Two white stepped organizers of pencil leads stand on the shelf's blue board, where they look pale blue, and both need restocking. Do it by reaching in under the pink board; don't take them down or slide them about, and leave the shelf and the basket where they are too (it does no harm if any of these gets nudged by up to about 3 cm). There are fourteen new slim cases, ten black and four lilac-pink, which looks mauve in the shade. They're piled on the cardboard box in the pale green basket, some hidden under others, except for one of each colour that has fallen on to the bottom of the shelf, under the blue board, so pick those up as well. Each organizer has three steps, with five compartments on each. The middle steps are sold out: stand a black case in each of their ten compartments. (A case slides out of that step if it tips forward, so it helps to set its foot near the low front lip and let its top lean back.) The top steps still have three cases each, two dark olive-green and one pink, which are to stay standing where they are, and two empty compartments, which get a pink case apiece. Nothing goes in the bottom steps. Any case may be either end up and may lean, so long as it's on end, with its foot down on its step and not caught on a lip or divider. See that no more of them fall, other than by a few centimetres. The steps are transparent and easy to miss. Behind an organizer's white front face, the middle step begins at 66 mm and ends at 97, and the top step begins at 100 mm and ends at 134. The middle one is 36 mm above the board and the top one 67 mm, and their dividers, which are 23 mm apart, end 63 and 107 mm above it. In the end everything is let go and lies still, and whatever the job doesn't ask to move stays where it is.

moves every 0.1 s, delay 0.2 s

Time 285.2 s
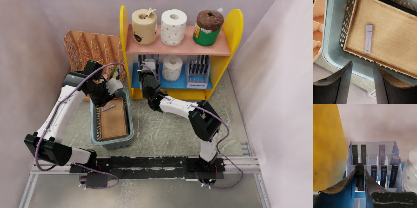C560 R486670405487486598599503514012 L438684355522592532550517415035

R500501507500501500490 L499511499496500502500
R501502516500503501490 L499521498492500503500
R501503519500503501490 L499530498488500504500
R499503520500503501490 L499536497486500505500
R498501515 L499535497486500505500
R496496509 L499525496490500503500
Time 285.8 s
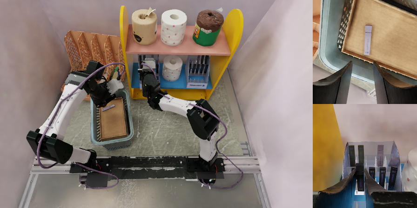C560 R487672409489487599599503512012 L438688355521594526550513414035

R496496506 L499520496492500503500
R496497506 L499518496493500503500
R496497506 L499519496493500503500
R496497507501501501490 L499520496492500503500
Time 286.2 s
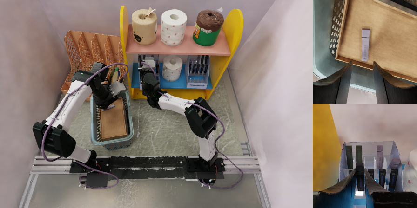C560 R488673411490488599599503510012 L438694356519597518550507414035

R497496505 L498519495492500503500
R497494504 L499518496493500503500
R497494503 L499516495494500502500
R497494503 L499514496495500502500
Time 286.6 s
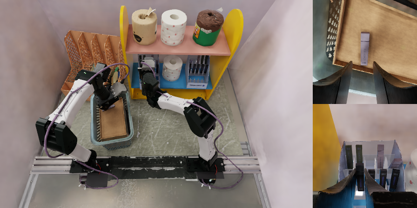C560 R487674412490488599599502510012 L438698356517598513550503413035

R497493503 L499511498496500502500
R498494503 L500509499497500502500
R499496501 L500509499497500502500
L499507499
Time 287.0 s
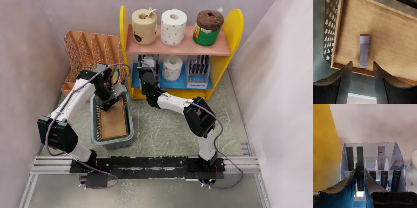C560 R487673412490487599599503510012 L438699355517598511550501413035

L499506499
L499506498
L500506498
L499505498
L499505498
L498504498
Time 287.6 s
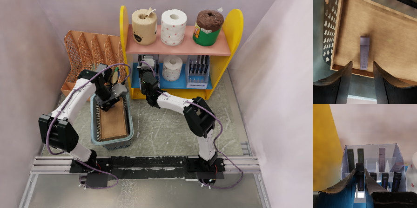C560 R486672413491487599599503510012 L438700356516598510550500413035

L499502499
hold
hold
hold
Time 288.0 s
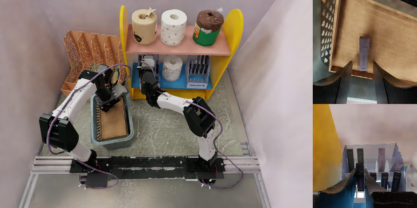C560 R486672413491487599599503510012 L438701355515598508550500413035

hold
R499506501499500499490 L500500500500500500472
R499511501498500498490 L500499500500500500472
R498518502497500497490 L500500500500500500480
R498522502496500497490 L500500500500500499495
